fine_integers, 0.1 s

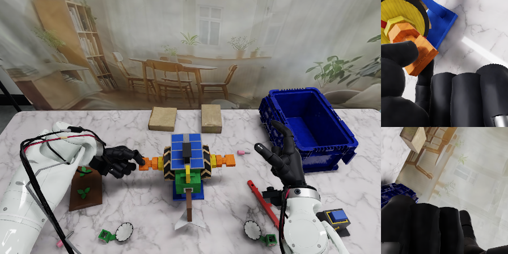R 476 -198 227, 58 79 20, -81 55 19, 91, tips -62 -92 199, -52 -220 200, -30 -137 94, -13 -136 82, 2 -128 80. L 498 128 111, -11 -99 -4, 26 1 -97, 11, tips -26 158 180, -16 163 175, -29 139 86, -18 136 76, 1 130 70. Camera 86 -10 715, 68 0 -73, -1 -100 0
47644,-19847,22672,-5199,13416,9414,9100,-6214,-9197,19931,-5169,-22022,20026,-2965,-13739,9445,-1335,-13640,8243,191,-12846,8004,49847,12800,11077,4051,21521,-21043,1067,-2586,15814,18000,-1644,16315,17475,-2898,13896,8559,-1794,13591,7570,89,13025,6957

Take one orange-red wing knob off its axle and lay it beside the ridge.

47644,-19847,22672,-5199,13416,9414,9100,-6215,-9196,19931,-5169,-22022,20026,-2965,-13739,9445,-1335,-13640,8243,190,-12846,8004,49659,12790,11077,5595,20669,-19854,185,-2627,15827,18010,-1667,16363,17509,-2898,13896,8559,-1794,13591,7570,89,13025,6957
